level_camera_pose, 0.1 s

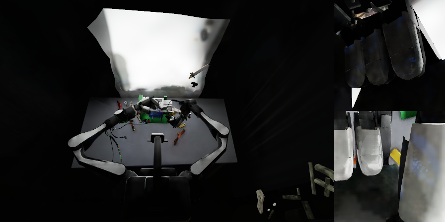R 27 1140 639, -56 46 69, 3 -82 57, 22, tips 39 99 68, 43 50 73, 26 76 4, 40 74 -8, 53 73 -26. L -29 922 550, 74 -62 -27, 49 22 84, 19, tips 37 -96 70, 36 -50 71, 20 -73 12, 33 -72 -2, 47 -71 -16. Camera 1301, 2 86 51, 100 -2 0
R507785410444546569503418557022t500500500i500500500m500500500r500500500l500500500 L493730388574438473549522584019t500500500i500500500m500500500r500500500l500500500

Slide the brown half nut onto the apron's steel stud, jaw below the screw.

R507785410444546569503418557028 L495733383574447458557515581029t500499500
